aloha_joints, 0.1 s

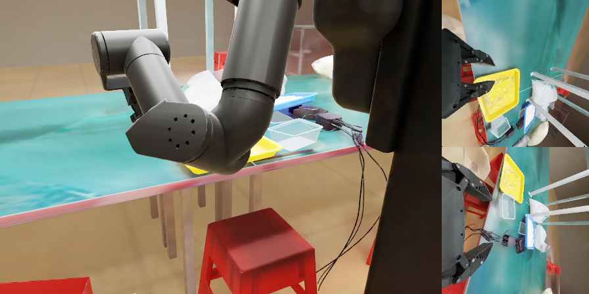R joints 63 -8 -45 -160 -30 42 30, 263 -320 213, 77 25 -58, 29 -96 -4, 108. L joints 18 24 36 -136 40 82 -25, 366 335 147, 64 -37 -68, -18 -92 34, 45. Camera -486 532 448, 85 -37 -38, -40 -92 0
[0.316, 0.426, 0.624, -2.372, 0.700, 1.438, -0.432, 0.41, 1.093, -0.138, -0.789, -2.791, -0.523, 0.729, 0.521, 1.00]

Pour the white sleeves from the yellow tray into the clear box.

[0.086, 0.475, 0.524, -2.089, 0.804, 1.521, -0.373, 0.41, 1.093, -0.138, -0.789, -2.791, -0.523, 0.729, 0.521, 1.00]
